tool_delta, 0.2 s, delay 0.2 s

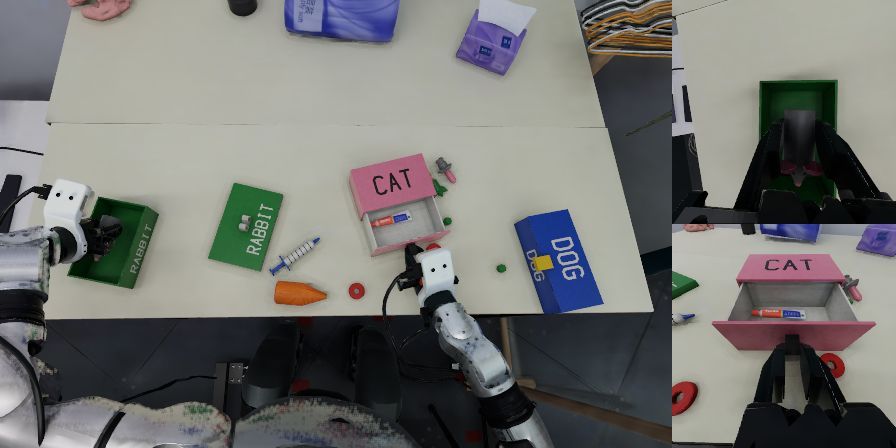R 163 659 134, -22 52 82, 96 0 26, 14. L -376 625 169, 9 87 49, 98 1 -20, 30. Camera 691, 3 96 27, 100 -3 0

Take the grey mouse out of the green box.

R503463505494499505486 L537545479492515505470
